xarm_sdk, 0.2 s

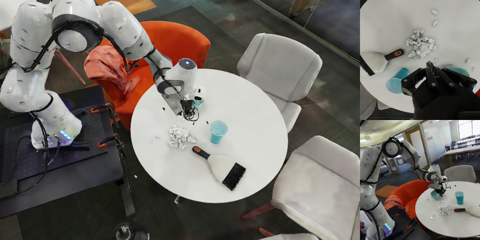R 574 -110 145, 0 -3 -100, -17 99 -3, 8. Camera 296 -700 1062, 22 52 -83, 93 -36 2
arm.set_servo_cartesian([574.1, -110.1, 145.1, -178.3, -0.1, -170.5])
arm.set_gripper_position(77)

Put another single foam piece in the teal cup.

arm.set_servo_cartesian([637.9, -155.7, 158.0, -180.1, -0.2, -169.8])
arm.set_gripper_position(1)
